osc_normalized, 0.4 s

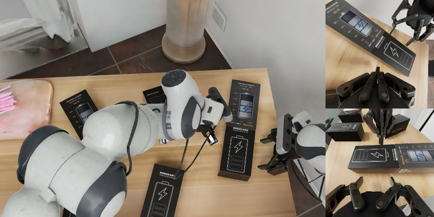R 431 -335 33, 11 59 -80, 98 -21 -2, 88. L 480 -181 49, -13 -39 -91, -91 -32 27, 0. Camera -31 -9 1274, 46 -1 -89, -2 -100 0

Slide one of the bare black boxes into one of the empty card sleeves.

[0.221, -0.003, 0.124, -0.059, 0.053, -0.067, -0.04, -0.066, -0.045, 0.124, -0.006, -0.082, -0.111, 1.00]
